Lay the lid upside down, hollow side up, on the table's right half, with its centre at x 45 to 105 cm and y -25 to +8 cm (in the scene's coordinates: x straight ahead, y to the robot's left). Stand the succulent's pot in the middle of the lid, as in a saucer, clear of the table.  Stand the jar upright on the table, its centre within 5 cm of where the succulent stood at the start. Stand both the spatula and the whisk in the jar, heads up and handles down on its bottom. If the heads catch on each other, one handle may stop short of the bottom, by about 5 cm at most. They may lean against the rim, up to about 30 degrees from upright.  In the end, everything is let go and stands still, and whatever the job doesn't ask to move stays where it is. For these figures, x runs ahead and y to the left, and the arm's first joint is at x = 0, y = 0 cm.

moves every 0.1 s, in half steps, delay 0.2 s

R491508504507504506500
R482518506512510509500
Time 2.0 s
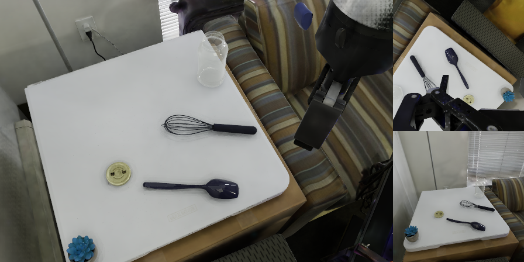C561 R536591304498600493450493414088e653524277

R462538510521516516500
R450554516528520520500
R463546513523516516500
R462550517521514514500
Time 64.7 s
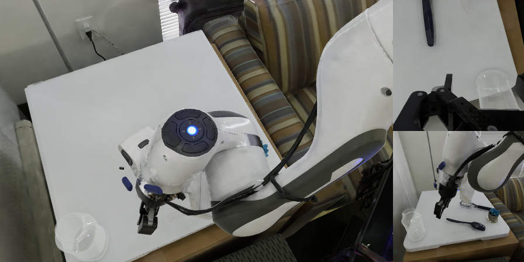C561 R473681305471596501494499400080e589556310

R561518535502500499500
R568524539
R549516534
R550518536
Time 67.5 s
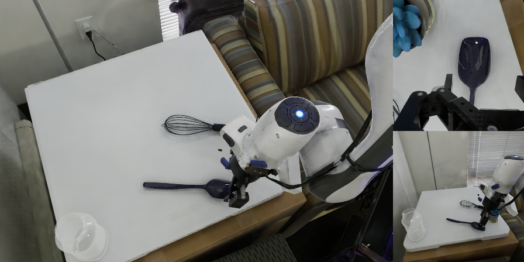C561 R519703324475597501492499400080e597552317

R479506509
R482508506
R489508503
R495506503
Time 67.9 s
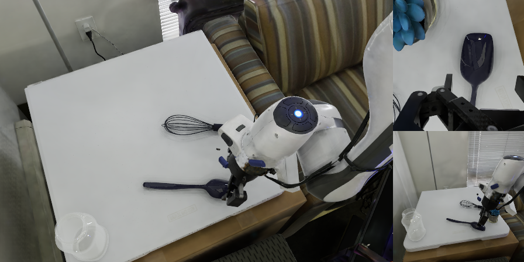C561 R517703325475597502493500400080e596552316

hold
hold
R502496501
R502496501
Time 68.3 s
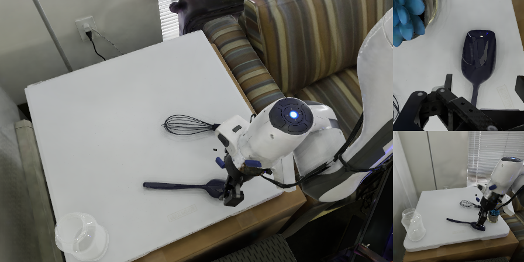C561 R516704325474597502494500400080e595553317

R502496501
R502496501
R502496501
R502496501
R502496501
R502496501
R500514500
R498530501
R495542503
R494546500
R488546497
R486542496
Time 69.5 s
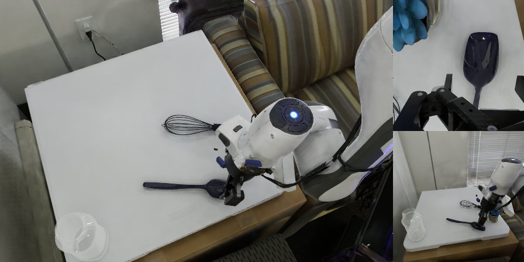C561 R516706326474597502493500400080e594555317

R486538496
R486534498
R488534499
R488532499
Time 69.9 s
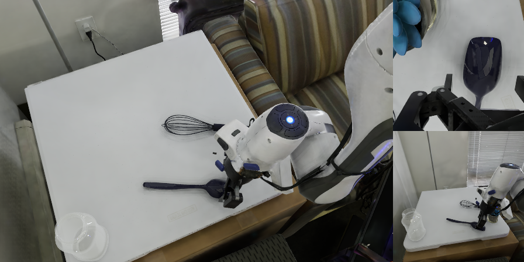C561 R516711326475597501494500400080e591558317

R488530497
R490524497
R490518497
R492514498
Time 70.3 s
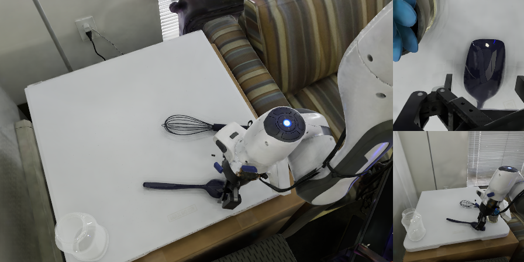C561 R515714326474597501495500400080e589560317

R492512498
R494512498
R495510497
R495508497
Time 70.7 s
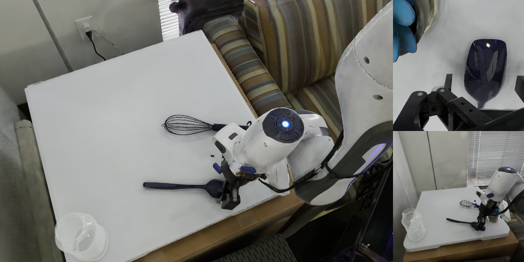C561 R515714326474597502495500400080e589561317

R497504497
hold
hold
hold
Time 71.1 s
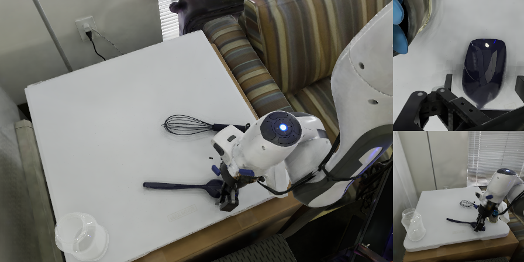C561 R514716325474597502494500400080e587562316

hold
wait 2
R502498501500500500460
R502498501500500500460
R502498501500500500460
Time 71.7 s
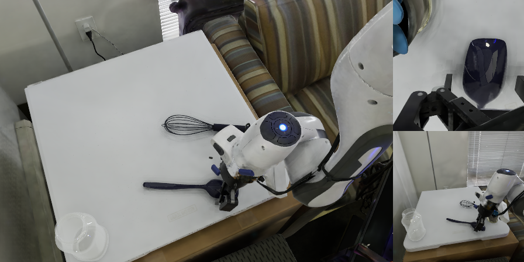C561 R514716326474597502493500400077e587563316

R502498501500500500460
R502498501500500500460
R502498501500500500460
R502498501500500500460
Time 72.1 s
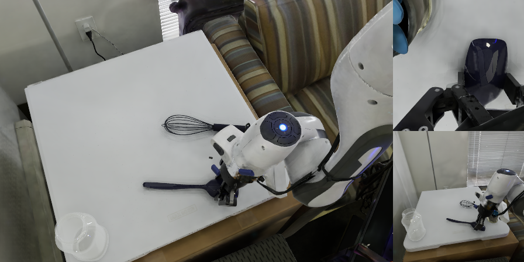C561 R514716326474597502493500400053e587563316

R502498501500500500460
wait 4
R502482499501498498490
R501466498
R501434498507490496490
R502406499512486493490
